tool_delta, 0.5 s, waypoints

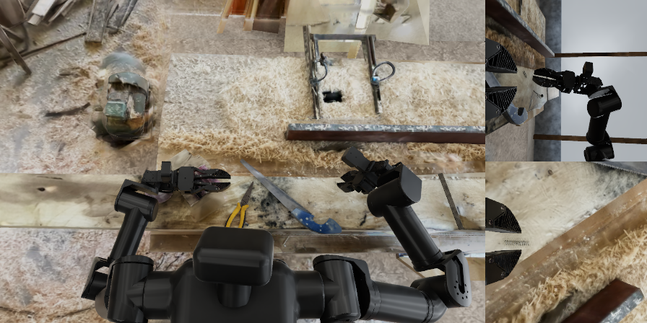R 372 1213 354, -29 94 19, 56 0 83, 21. L -33 1129 334, 100 1 0, 0 0 -100, 17. Camera 1263, 2 94 33, 100 -2 0

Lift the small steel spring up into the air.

R485502529498500505493 L500500500500500500499
